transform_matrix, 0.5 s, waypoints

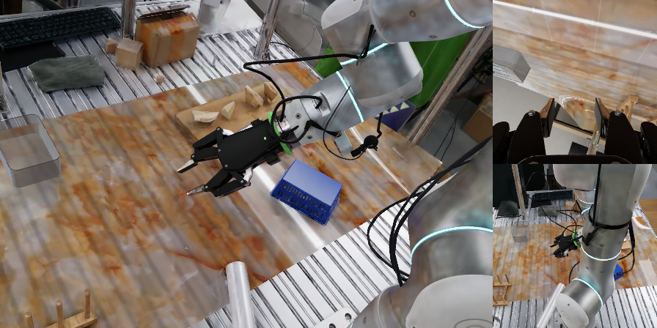R 432 101 146, 26 72 -65, -94 4 -33, 44. Camera -22 478 804, 47 -54 -70, -55 -80 24
matrix: 0.213 -0.942 0.261 0.432 -0.697 0.041 0.716 0.101 -0.685 -0.334 -0.647 0.146; gripper: 0.044

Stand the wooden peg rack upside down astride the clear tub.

matrix: -0.002 -1.000 0.005 0.322 -0.583 0.005 0.812 0.290 -0.812 -0.001 -0.583 0.125
